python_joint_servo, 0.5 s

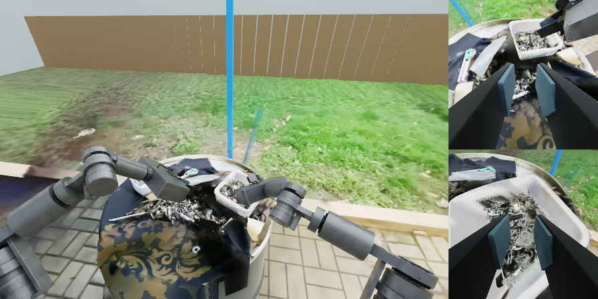R joints 151 -100 27 53 19 -52 -142, 652 -81 72, 70 32 -64, 42 -91 1, 27. L joints -138 -84 144 -97 -35 74 -15, 567 118 160, 46 -53 -71, -76 -65 0, 24. Torso joints 89. Base. Camera 66 0 612, 85 0 -53, 0 -100 0
right.servo_j([2.632, -1.752, 0.467, 0.923, 0.327, -0.915, -2.475])
right.gripper.move(0.027)
left.servo_j([-2.413, -1.458, 2.505, -1.690, -0.607, 1.290, -0.255])
left.gripper.move(0.024)
torso.move(0.089)
base.move(0.000, 0.000, 0.000)

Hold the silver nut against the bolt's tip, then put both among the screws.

right.servo_j([2.617, -1.631, 0.537, 1.412, 0.327, -1.296, -2.437])
right.gripper.move(0.037)
